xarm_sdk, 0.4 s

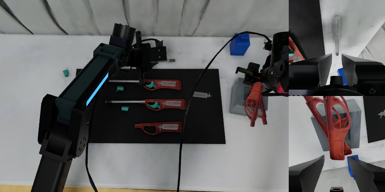R 474 -307 137, 32 -11 -94, 30 95 0, 46. L 588 -2 39, 33 -60 -72, 93 11 34, 18. Camera 140 -6 853, 36 4 -93, 4 -100 -2
right.set_servo_cartesian([473.7, -307.0, 136.5, -179.7, 19.9, 162.8])
right.set_gripper_position(467)
left.set_servo_cartesian([587.8, -2.4, 39.2, 154.7, 36.8, 80.7])
left.set_gripper_position(179)

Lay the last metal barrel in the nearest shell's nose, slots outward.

right.set_servo_cartesian([473.6, -306.7, 136.3, -179.7, 19.9, 162.8])
right.set_gripper_position(476)
left.set_servo_cartesian([589.3, -1.0, 35.4, 154.9, 36.8, 81.2])
left.set_gripper_position(172)
